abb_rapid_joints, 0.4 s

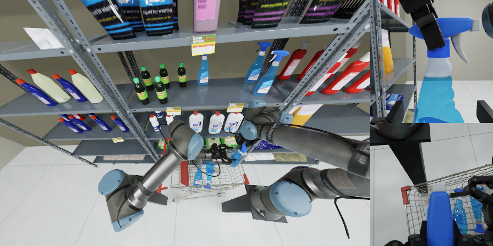R joints -59 -80 -131 -77 101 -147, 277 -325 -183, -38 3 -92, 7 100 0, 29. L joints -134 -160 -99 78 49 0, 270 -294 -263, 7 -100 1, -100 -7 1, 87. Camera -81 -12 479, 65 11 -75, 9 -99 -7
T_ROB_R: MoveAbsJ [-58.6,-79.9,-131.0,-76.7,101.3,-146.7], vmax, fine, tool0;
T_ROB_R: g_MoveTo 28.8;
T_ROB_L: MoveAbsJ [-134.5,-160.2,-98.8,77.8,49.1,0.1], vmax, fine, tool0;
T_ROB_L: g_MoveTo 87.3;

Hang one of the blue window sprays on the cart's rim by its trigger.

T_ROB_R: g_MoveTo 0.3;
T_ROB_L: MoveAbsJ [-133.0,-157.5,-102.5,79.0,47.7,0.1], vmax, fine, tool0;
T_ROB_L: g_MoveTo 87.6;
